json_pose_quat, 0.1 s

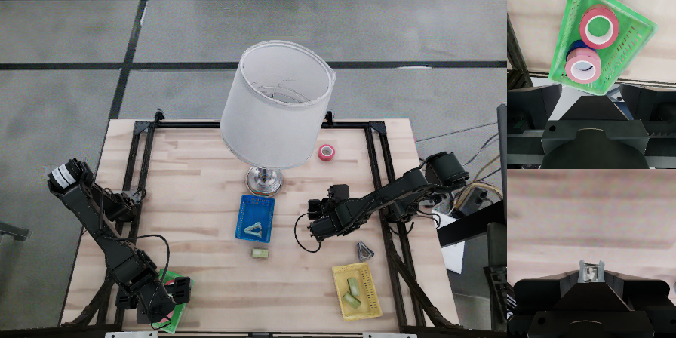R 31 -247 53, 58 0 -81, -3 100 -3, 24. L -286 277 114, -33 -3 -94, 10 -99 -1, 78. Camera -311 9 1052, 42 1 -91, 1 -100 -1
{"right": {"position": [0.031, -0.247, 0.053], "rotation": [0.306, -0.020, 0.952, -0.008], "gripper": 0.024}, "left": {"position": [-0.286, 0.277, 0.114], "rotation": [0.005, 0.985, 0.050, -0.167], "gripper": 0.078}}

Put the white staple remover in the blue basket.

{"right": {"position": [0.030, -0.242, 0.054], "rotation": [0.306, -0.021, 0.952, -0.009], "gripper": 0.000}, "left": {"rotation": [0.005, 0.985, 0.051, -0.166], "gripper": 0.079}}
